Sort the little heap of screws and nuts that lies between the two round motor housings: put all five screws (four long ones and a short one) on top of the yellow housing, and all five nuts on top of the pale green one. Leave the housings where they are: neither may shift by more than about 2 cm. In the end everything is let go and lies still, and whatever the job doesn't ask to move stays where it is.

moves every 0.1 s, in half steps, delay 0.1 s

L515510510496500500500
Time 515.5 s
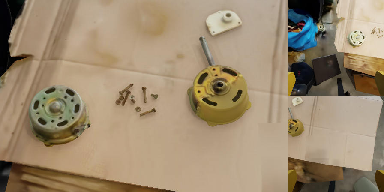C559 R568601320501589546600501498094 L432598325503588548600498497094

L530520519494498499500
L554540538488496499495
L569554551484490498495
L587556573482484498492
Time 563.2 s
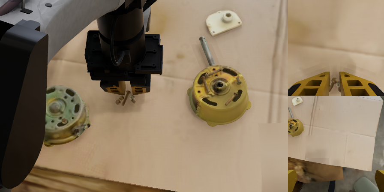C559 R568601320501589546600501498094 L484674358500600499600500497007

L498500500498500500495
L498500500498500500495
L500500500500500500495
L505456511508502497495
L508414521519504492506
L512394523521506490500
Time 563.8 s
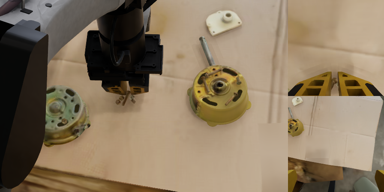C559 R568601320501589546600501498094 L484674358500600499600500497006

L514376524523508490500
L522380516519526492500
L530400505513544495500
L541416496512562497500
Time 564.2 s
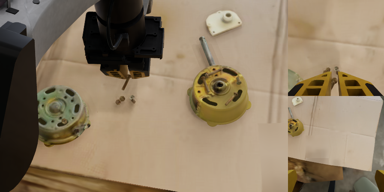C559 R568601320501589546600501498094 L486663359501600502599499489006

L547424493514574497500
L553442489512588499500
L555454490510596499500
L563468495512604499500
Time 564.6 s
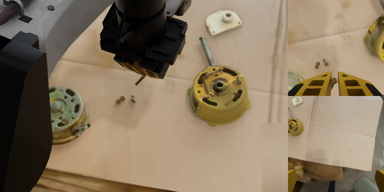C559 R568601320501589546600501498094 L494658356502600503588500452006

L565486497512610501500
L565494493512612503500
L563496491514614503500
L561494492514610501500
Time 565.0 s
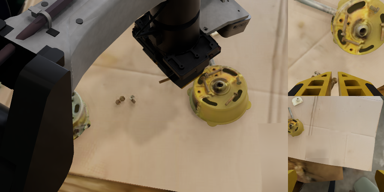C559 R568601320501589546600501498094 L505659353504600505550502414006

L555494492514608503500
L542512482507598507500
L533528475503590508500
L524526480501574508500
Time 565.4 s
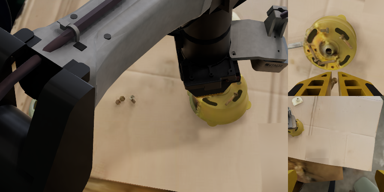C559 R568601320501589546600501498094 L513660350506600507503506400006

L515520488501562506500
L503494506508540501500
L492470517511522495500
L495490506504512498500
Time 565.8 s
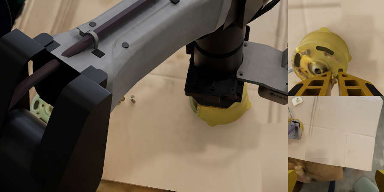C559 R568601320501589546600501498094 L515664348505600506479507402006

L509508493500506500500
L509508491
L505506494498502502500
L503502494
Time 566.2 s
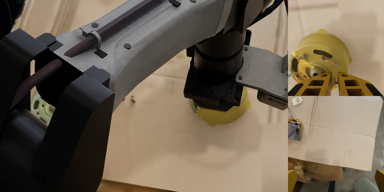C559 R568601320501589546600501498094 L515665348505600506478507403006

hold
L502496502
L502496502
L502496502
L502496502
L502496502
L502496502
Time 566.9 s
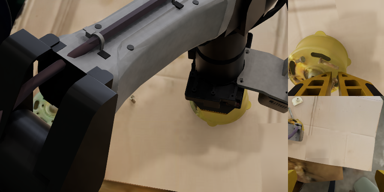C559 R568601320501589546600501498094 L516666348504600505477506403006

L502496502
L502496502
L502496500
L502496500
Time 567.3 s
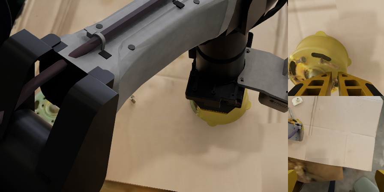C559 R568601320501589546600501498094 L516666348504600505477506403006

hold
L502488502502500496514
L504478502504500496505
L497450506509500493500
L491424509513498489500
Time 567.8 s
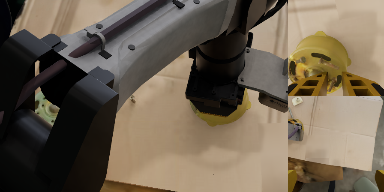C559 R568601320501589546600501498094 L516666348504600505477506403011

L487412511513494489500
L483402508513492489500
L456430514507470491500
L431460525501446494500
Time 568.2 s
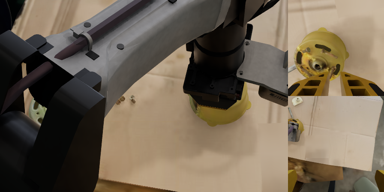C559 R568601320501589546600501498094 L515659348506600507479509403011

L403470524497424494505
L389476519495412493505
L388474512497406494500
L390468515499402492500
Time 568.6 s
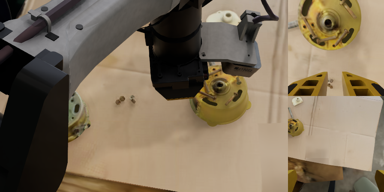C559 R568601320501589546600501498094 L498660351502600503519503402016

L398478515503406492500
L404490516503410492500
L418500512505426492500
L428502513505438494500
